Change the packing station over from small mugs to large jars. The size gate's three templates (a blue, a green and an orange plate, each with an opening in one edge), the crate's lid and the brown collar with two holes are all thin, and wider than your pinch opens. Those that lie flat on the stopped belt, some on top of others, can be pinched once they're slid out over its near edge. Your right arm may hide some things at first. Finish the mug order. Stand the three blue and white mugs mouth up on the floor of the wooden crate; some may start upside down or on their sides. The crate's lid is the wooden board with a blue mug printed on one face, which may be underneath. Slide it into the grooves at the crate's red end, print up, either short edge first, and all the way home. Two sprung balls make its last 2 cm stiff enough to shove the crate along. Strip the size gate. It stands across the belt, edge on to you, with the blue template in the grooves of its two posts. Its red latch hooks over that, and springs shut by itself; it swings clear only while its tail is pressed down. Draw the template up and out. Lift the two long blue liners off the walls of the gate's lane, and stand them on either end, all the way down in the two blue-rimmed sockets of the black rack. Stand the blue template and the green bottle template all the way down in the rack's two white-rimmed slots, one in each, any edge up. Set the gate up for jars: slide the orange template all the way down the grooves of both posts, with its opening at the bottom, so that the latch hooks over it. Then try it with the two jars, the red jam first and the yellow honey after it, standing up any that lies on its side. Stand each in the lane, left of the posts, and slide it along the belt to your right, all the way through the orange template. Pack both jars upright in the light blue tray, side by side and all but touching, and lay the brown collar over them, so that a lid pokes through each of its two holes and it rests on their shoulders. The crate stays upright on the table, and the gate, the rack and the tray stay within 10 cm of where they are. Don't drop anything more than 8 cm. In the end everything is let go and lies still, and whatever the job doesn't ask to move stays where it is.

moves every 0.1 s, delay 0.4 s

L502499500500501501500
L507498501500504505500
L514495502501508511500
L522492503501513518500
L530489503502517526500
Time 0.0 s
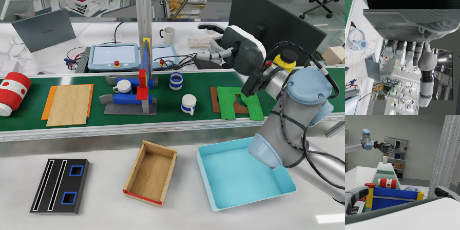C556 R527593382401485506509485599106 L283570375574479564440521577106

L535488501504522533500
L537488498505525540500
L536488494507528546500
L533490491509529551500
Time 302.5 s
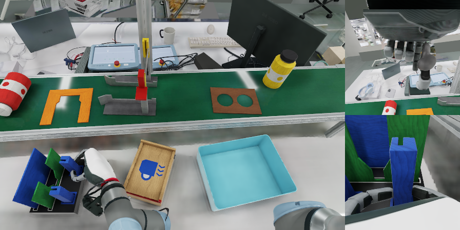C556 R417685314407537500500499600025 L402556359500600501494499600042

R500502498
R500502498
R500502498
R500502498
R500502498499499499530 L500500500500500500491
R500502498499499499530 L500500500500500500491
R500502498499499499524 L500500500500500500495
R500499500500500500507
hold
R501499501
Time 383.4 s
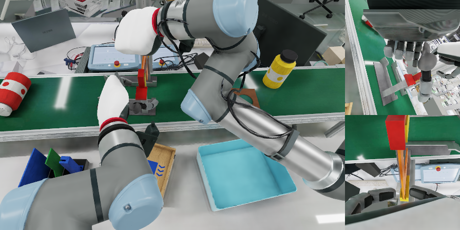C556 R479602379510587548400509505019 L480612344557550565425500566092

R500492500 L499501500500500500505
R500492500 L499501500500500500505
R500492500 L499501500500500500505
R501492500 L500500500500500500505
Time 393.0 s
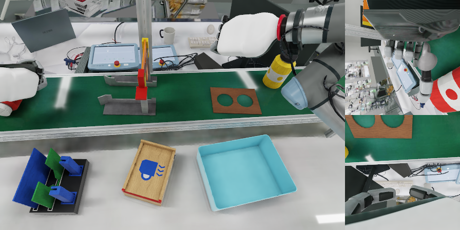C556 R551606386510587548400508505020 L371633380454538580582552522094

L475515471492499486500
L480513476493499489500
L485510482495499492500
L490507488497500495500
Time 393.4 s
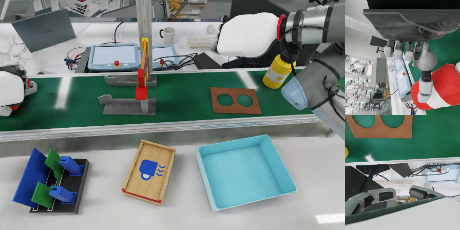C556 R551606386510587548400508505020 L363637373462555575591535521094

L494505493498500497500
L496503496
L498502498
L499501499
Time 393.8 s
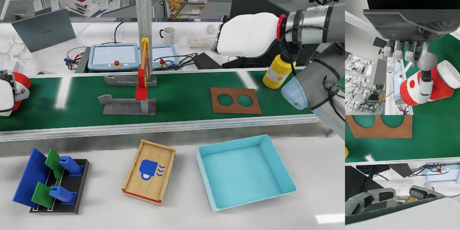C556 R551606386510587548400508505020 L358640368468563571594527519094

hold
hold
hold
L499506503
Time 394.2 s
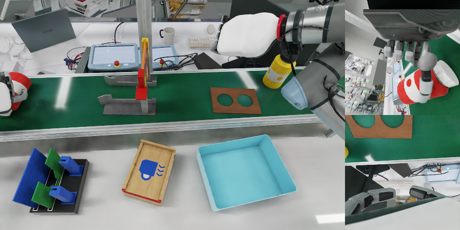C556 R551606386510587548400508505020 L357641366469564570595525519094

L498511505
L498515507
L499517508
L499518508
L499514507
L500512506
L500510505
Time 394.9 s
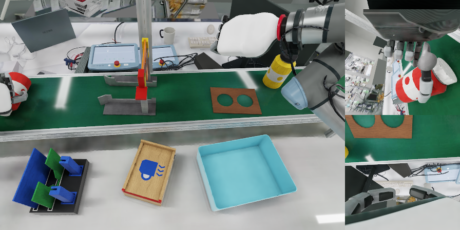C556 R551606386510587548400508505020 L356643367469564570595525519094

L501507504
L501503502
L502501501500500500460
L502500501500500500460
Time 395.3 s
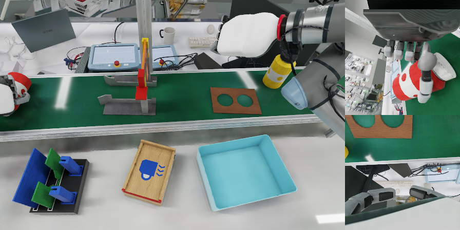C556 R551606386510587548400508505020 L356647368469564570595525519094

L502500501500500500460
L502500501500500500460
L502500501500500500460
L502500501500500500460
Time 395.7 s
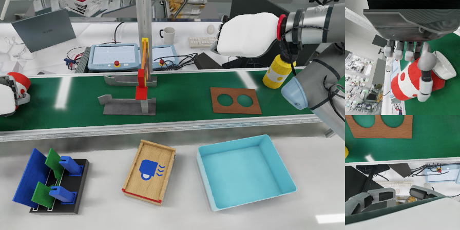C556 R551606386510587548400508505020 L355648369469564570595525519085

L502494500
L502488500
L502484500
L500479500
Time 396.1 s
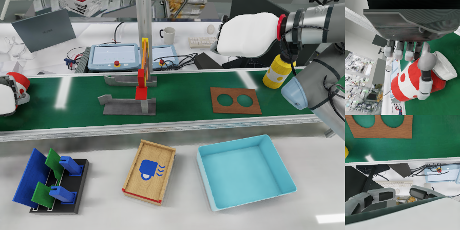C556 R551606386510587548400508505020 L355648369469564570595525519083

L500476500
L500478500
L499483500
L499489500
